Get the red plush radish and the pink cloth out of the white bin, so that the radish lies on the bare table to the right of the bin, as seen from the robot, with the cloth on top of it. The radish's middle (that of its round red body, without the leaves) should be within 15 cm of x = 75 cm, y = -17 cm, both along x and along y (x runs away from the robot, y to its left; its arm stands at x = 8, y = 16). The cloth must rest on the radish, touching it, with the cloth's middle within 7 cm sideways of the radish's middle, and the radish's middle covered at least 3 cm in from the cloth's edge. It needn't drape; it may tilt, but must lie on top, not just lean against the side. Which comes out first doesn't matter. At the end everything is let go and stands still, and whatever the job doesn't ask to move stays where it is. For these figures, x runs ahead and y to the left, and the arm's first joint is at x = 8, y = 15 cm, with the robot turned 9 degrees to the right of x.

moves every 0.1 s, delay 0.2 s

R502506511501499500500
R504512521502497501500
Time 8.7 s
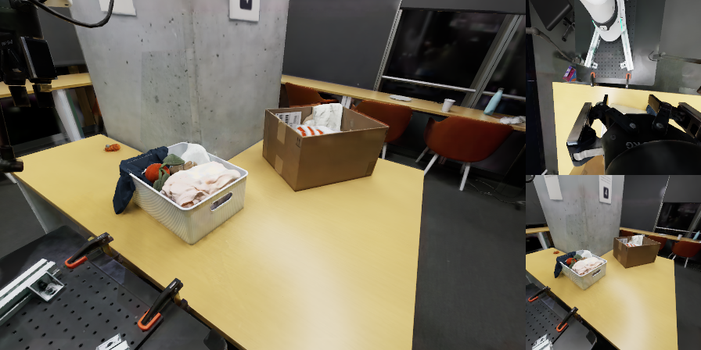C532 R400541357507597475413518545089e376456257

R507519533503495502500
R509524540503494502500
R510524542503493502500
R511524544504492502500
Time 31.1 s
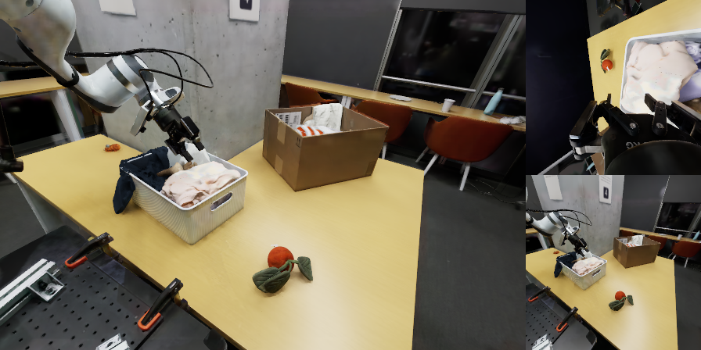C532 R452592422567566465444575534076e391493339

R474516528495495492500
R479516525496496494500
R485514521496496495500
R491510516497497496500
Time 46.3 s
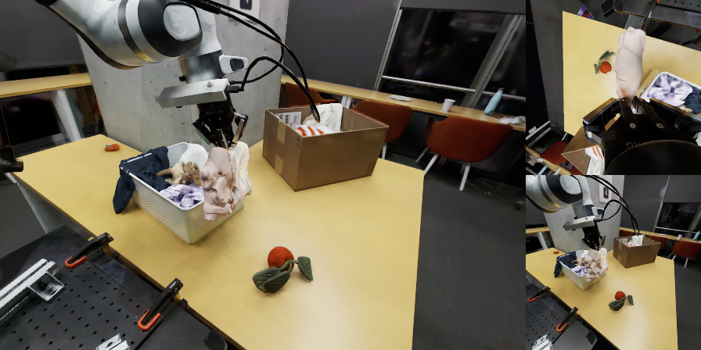C532 R485568380518598502404517523018e404459293

R511498502506499520490
R512498502506499519490
R512498503506499515490
R512498503505500513490
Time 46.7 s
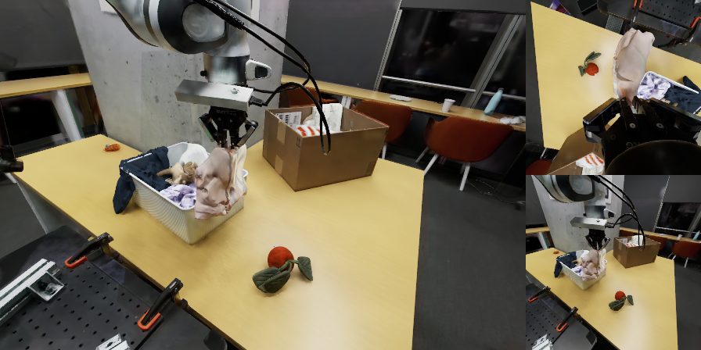C532 R485568379496600507403494524018e407461295

R511498503504500509490
R511498503504500507490
R510498503503500504490
R509498502503500502490
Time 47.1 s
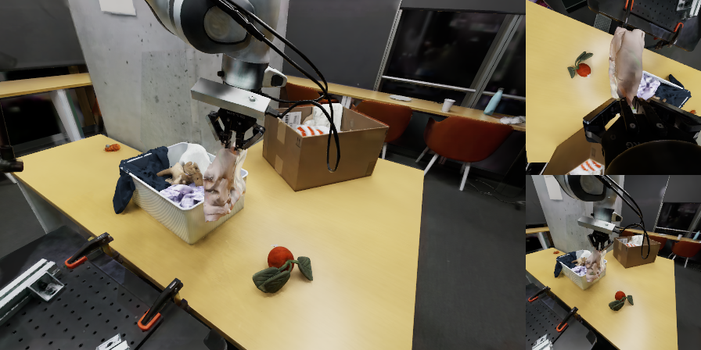C532 R486568379484598510404483523018e410463298

R508498501
R507497501
R507497499
R505498499
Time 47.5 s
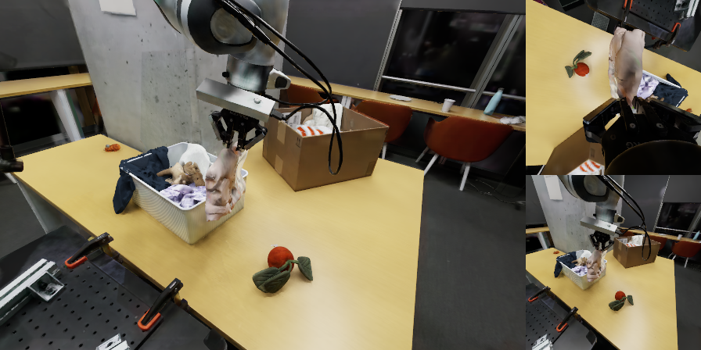C532 R487568380483598511404481522018e412463299

R503500499
hold
hold
R500501501499500499490
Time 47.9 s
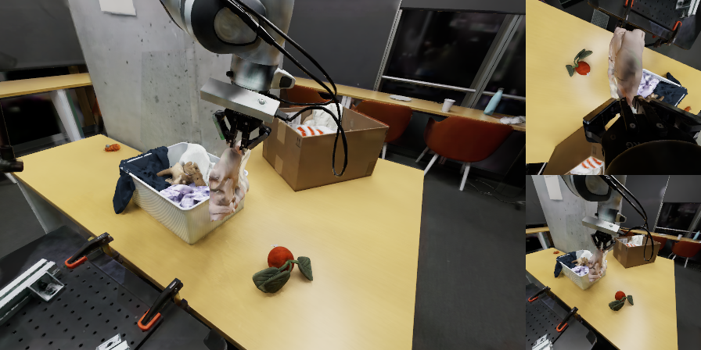C532 R488567380483598512405480522018e412463299

R501500500499500497490
R503500499498500493490
R505500498497501490490
R506500496496501484490
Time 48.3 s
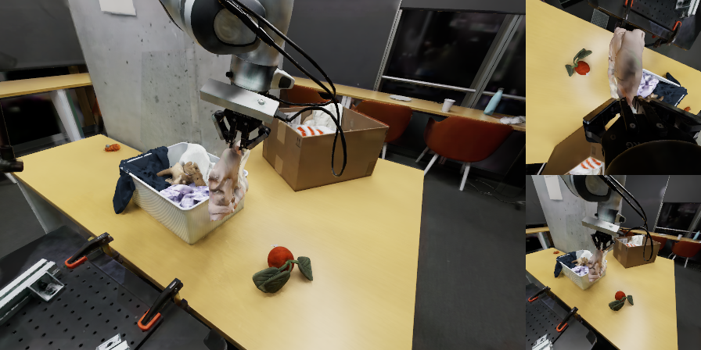C532 R488568380483598512404480522018e412463299

R504500495495502481490
R501499494495502478490
R498497493495502477490
R497495492496501475490
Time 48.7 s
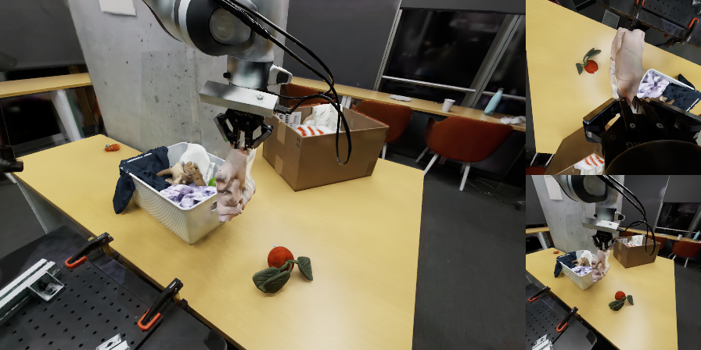C532 R492569380498600507402496522018e410463299

R497495491496501475490
R497495491496501474490
R497495491497501474490
R497495492497500473490
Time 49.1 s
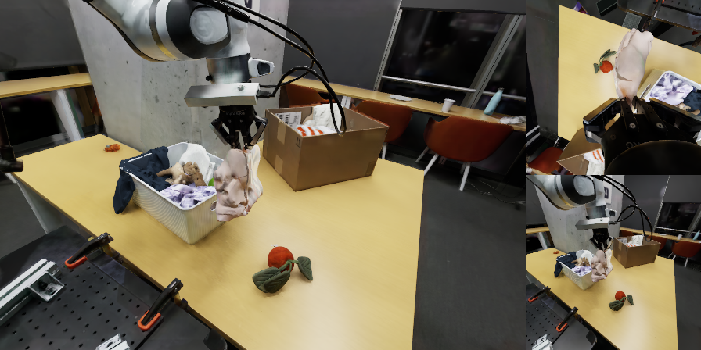C532 R494568380522597500405522521018e407461296

R496496493498500474490
R496496494498499475490
R495496496498499475490
R496496497499499476490
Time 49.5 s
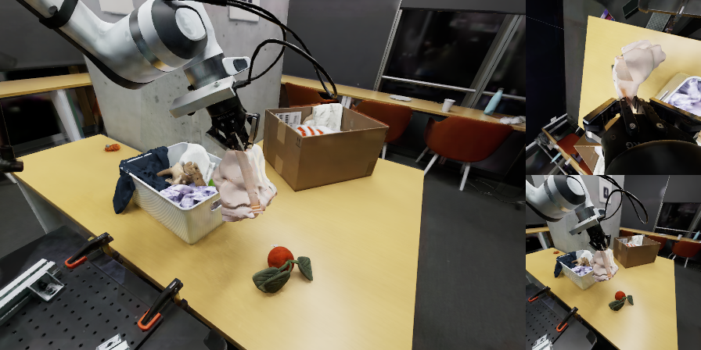C532 R496568378548587493415548519018e404460295

R495496497499499477490
R496496495498499479490
R497496495497499480490
R497497496498499483490
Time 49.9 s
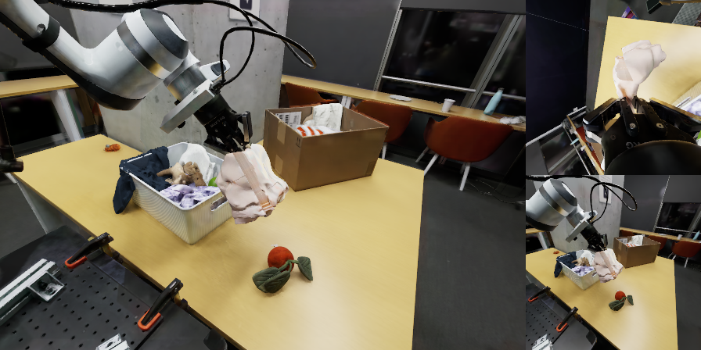C532 R497568377567573490428568516018e403460296

R497498498499499485490
R497499499499499489490
R497499499500499491490
R496499499500499494490
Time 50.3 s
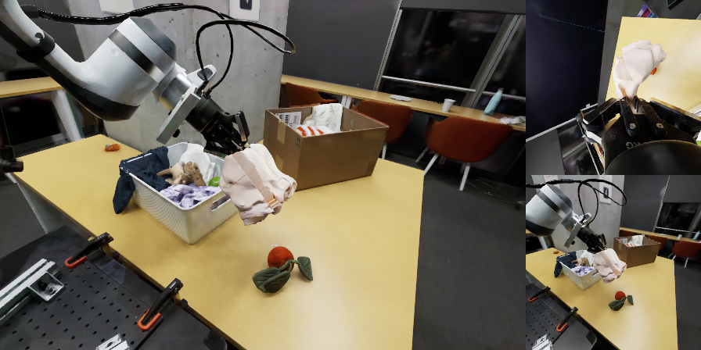C532 R498567376577562488439578514018e402460297

R495499500501499496490
R494499500501498497490
R494499501501498497490
R494499501501498497490
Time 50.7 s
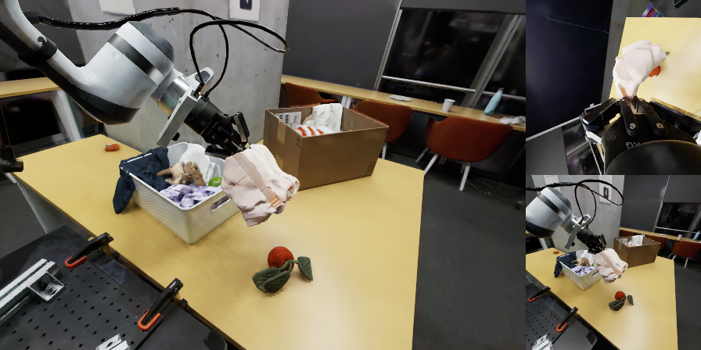C532 R499567376579560487441580514018e402460298

R494500500
R495500498
R497499498
R499498497
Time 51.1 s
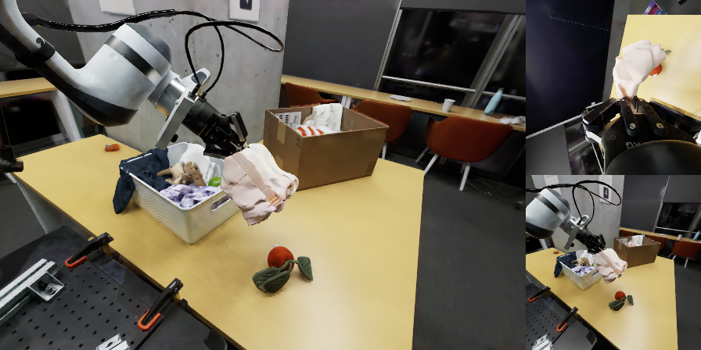C532 R498567377581558489443581513018e401460298

R499497498
R499497498
R499498499
hold
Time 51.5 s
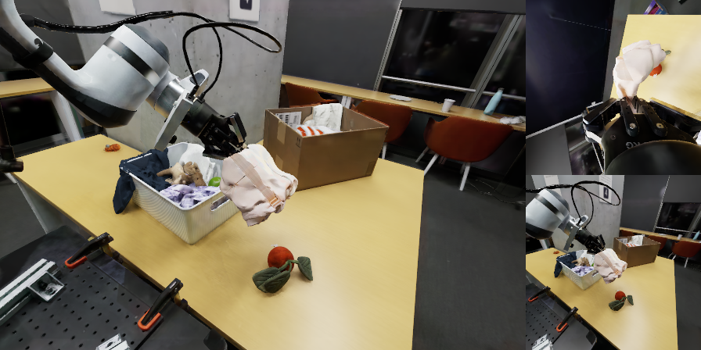C532 R498567376581558489444581513018e401460298

hold
hold
hold
hold
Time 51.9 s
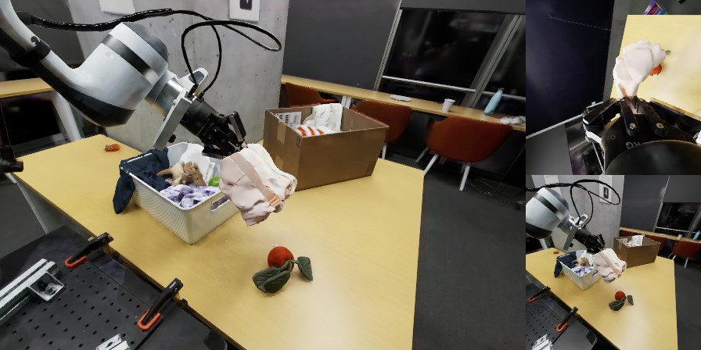C532 R498567376581558489444581514018e401460297

R511502496
R522504492
R532514488
R538525488
R534529492
R528539497
R523545502
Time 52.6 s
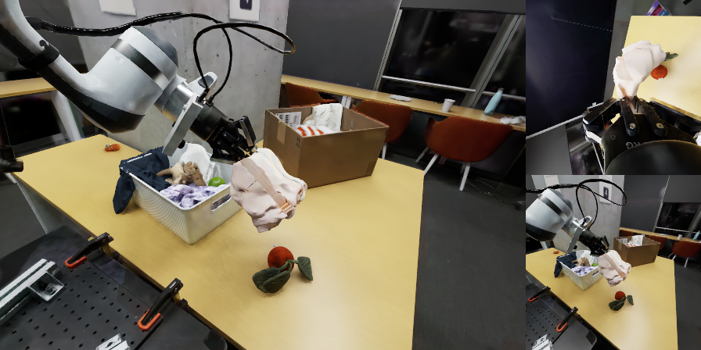C532 R506569370581557488444582513018e403461299

R521550505
R518554507
R515557508
R513557508
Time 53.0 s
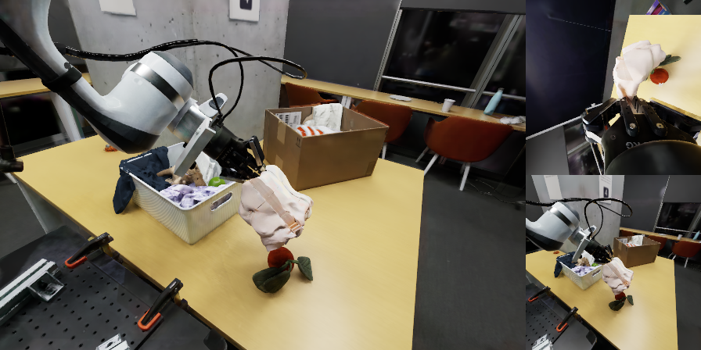C532 R509580368581557488444582512018e406465305

R511558509
R510559509
R509559509
R508561509
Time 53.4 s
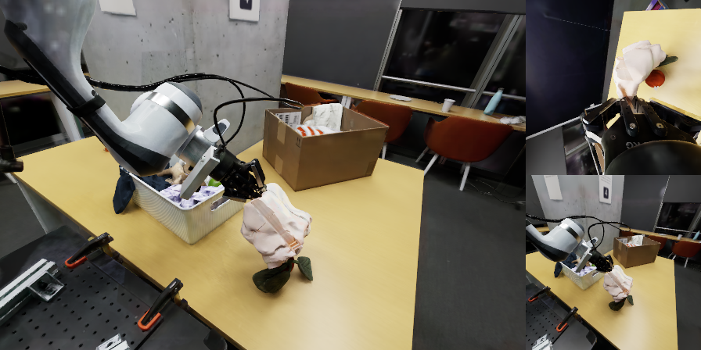C532 R511594368581557488444582512018e409471315

R507561509
R507558508
R506545508
R506540507502500502490
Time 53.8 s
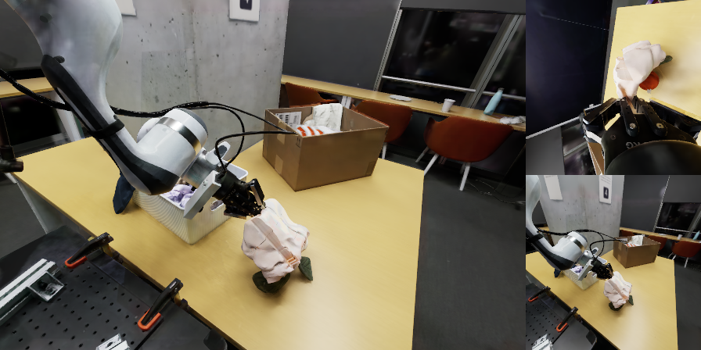C532 R511608368582556488445583512018e412478323

R505536507502500503490
R504534506502500503490
R504533505502500503490
R503530505502500503490
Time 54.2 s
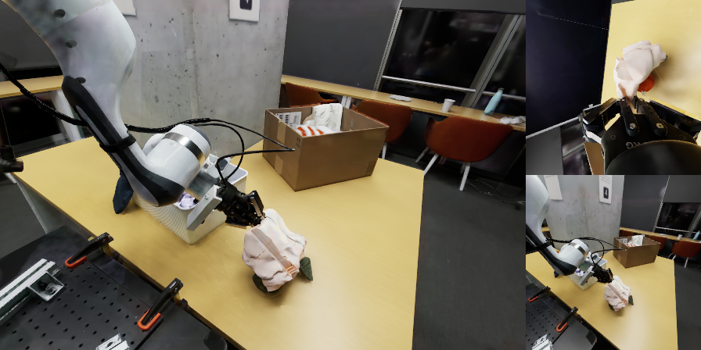C532 R511615369582556488445583512018e413484328

R503528504502500503490
R502527503502501503490
R502527502502501503490
R502528502502501504490
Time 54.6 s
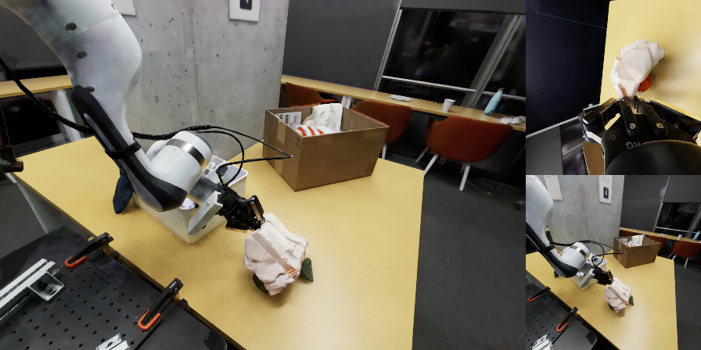C532 R512619370582555489446583512018e414487330

R502528502502501504490
R501525502502500504490
R501523502502500504490
R500521502502500504490
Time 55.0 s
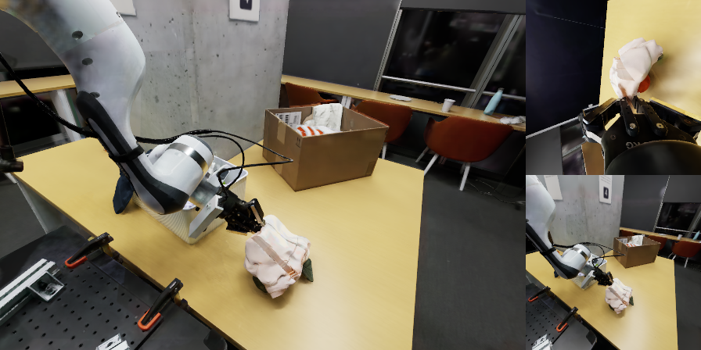C532 R512621370582555488446583512018e414489331

R500519502502501504490
R500519502502501504490
R499518502502501504490
R500516501501501503490
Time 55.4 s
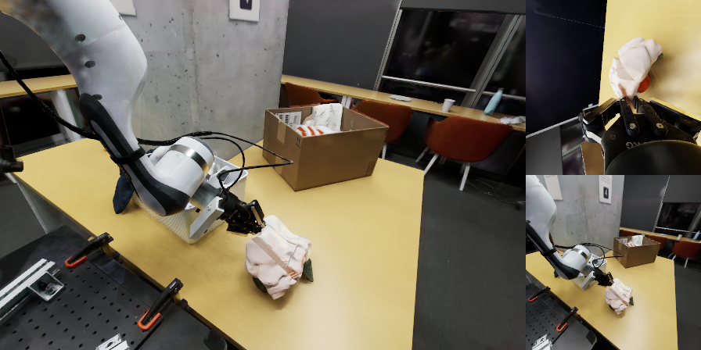C532 R512622370582556489445583512018e415490331

R500512500
R500507501
R499503501
hold
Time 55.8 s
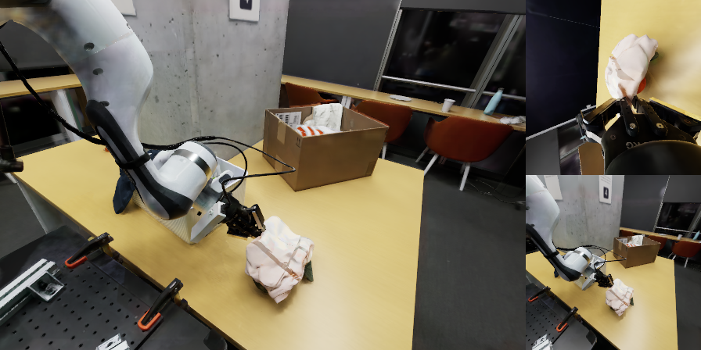C532 R512626370581558489443581513018e417491332

R499498500
R499498499
R499498499
R499498499
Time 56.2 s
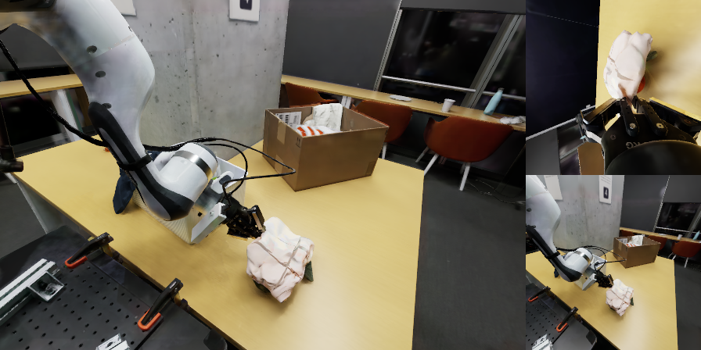C532 R512627370581558489443581513019e417492332

R499498499
R499498499
R499498499
R499498499
R499498499
R499498499
R499498499
R499498499
R499498499
R499498499
R499498499500499500540
R499499499500499500540
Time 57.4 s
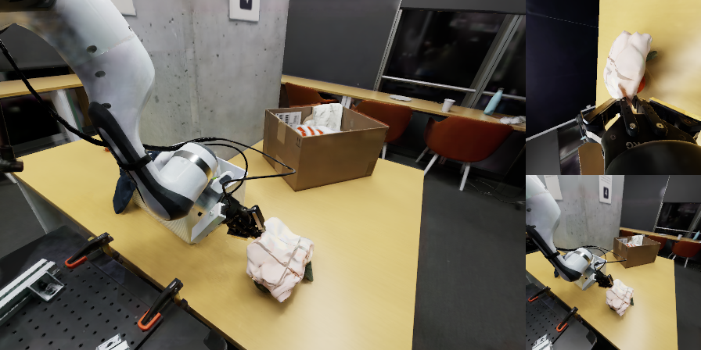C532 R512627370581558489443581514018e417492332

R499499499500499500540
R499499499500499500532
R500499500500499500522
R500499500500499500513
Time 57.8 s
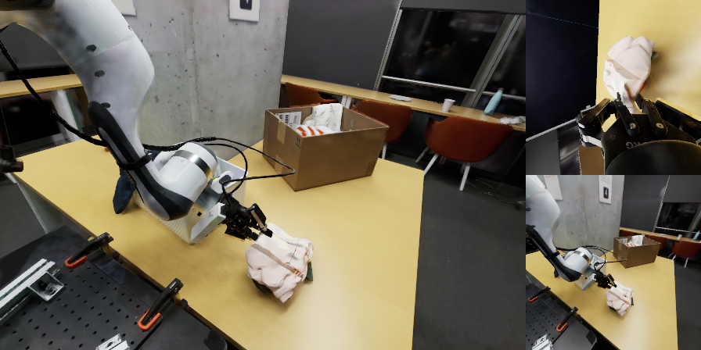C532 R512627370580558489443581514048e417492332

hold
hold
hold
hold
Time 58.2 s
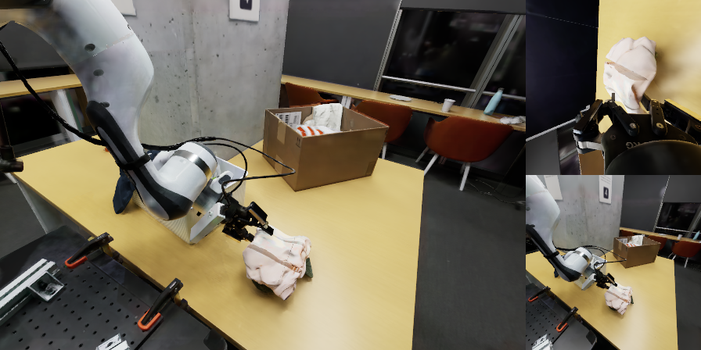C532 R512627370580559489443581514060e417491332

hold
hold
hold
hold
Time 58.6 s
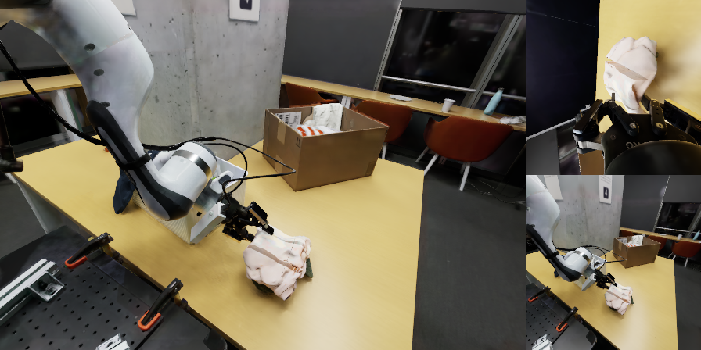C532 R512626370580558489443581513060e417491332

R495494501
R490488502
R480477503
R473468503
R465458502
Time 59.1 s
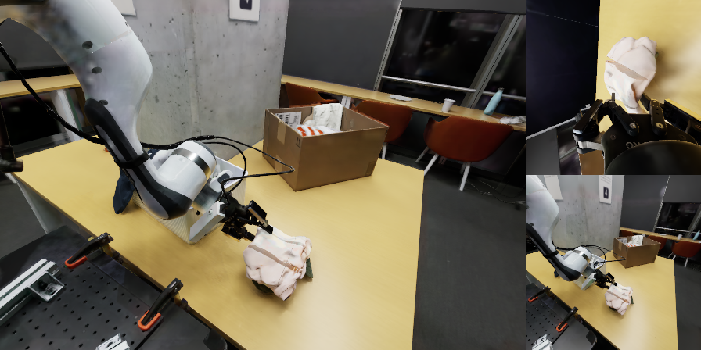C532 R510625371580559490442581513060e415489331

R459451500498502499500
R460452498498503499500
R463456496498503499500
R475471493497503500500
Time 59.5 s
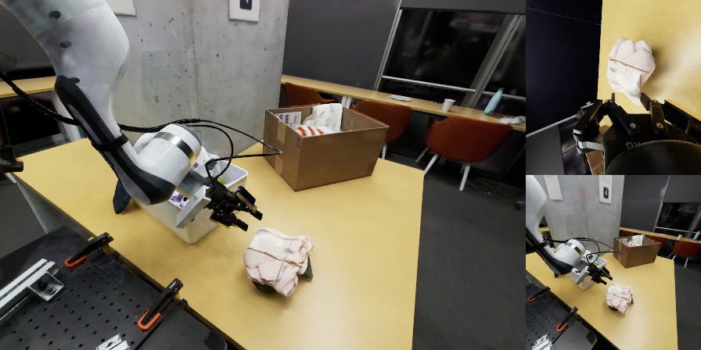C532 R500613374581559492443581514060e410481326

R486483491497503500500
R495492491497503500500
R499497492497503500500
R500498494497503500500
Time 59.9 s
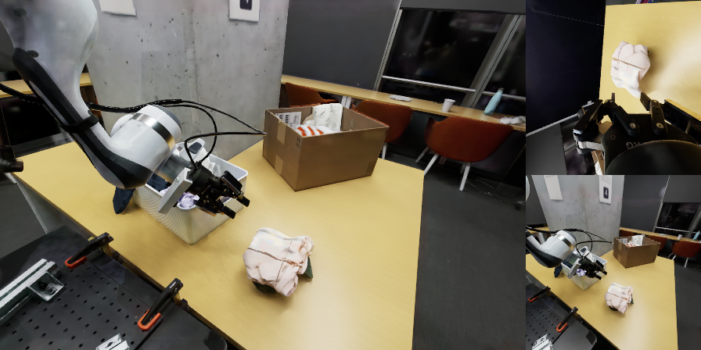C532 R494606374581559492443581514060e406474320

R501498495498503499500
R501498498
hold
hold
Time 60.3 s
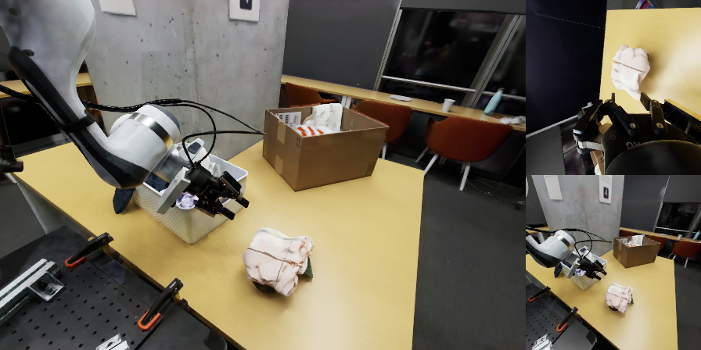C532 R494606373581558490443581513060e406474320

hold
R502500500
R502500501
hold
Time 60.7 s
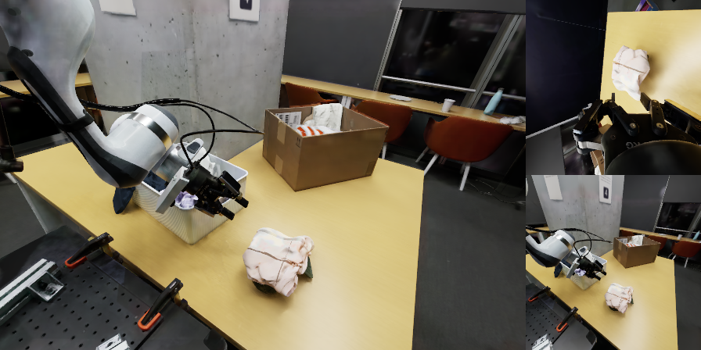C532 R494606372581558489444581513060e406474320

R500500502
R500500502
hold
hold
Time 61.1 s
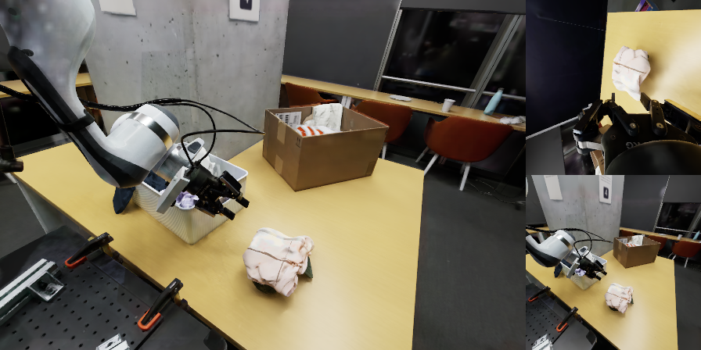C532 R494606372581558489443581514060e406474320

hold
hold
hold
hold
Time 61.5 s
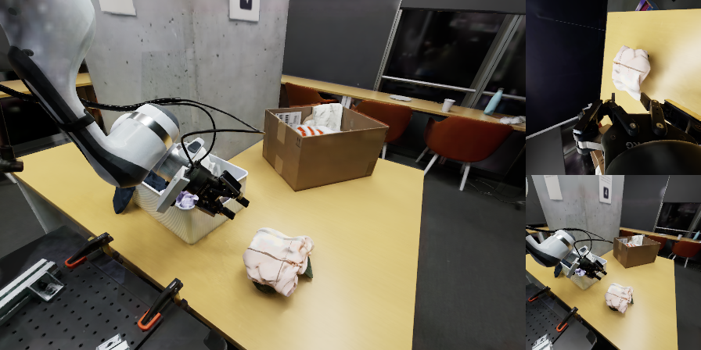C532 R494606372581558489444581514060e406474320

hold
hold
hold
hold
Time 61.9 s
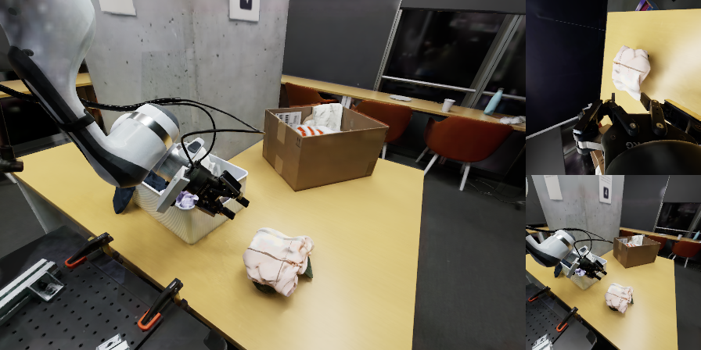C532 R494606372581558489444581514060e406474320

hold
hold
hold
hold
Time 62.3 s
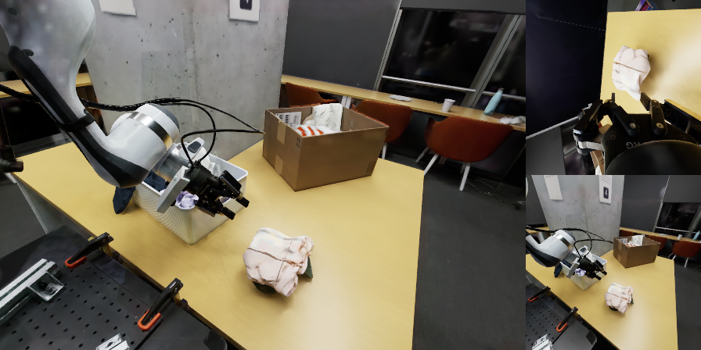C532 R494606372581558489444581514060e406474320

done
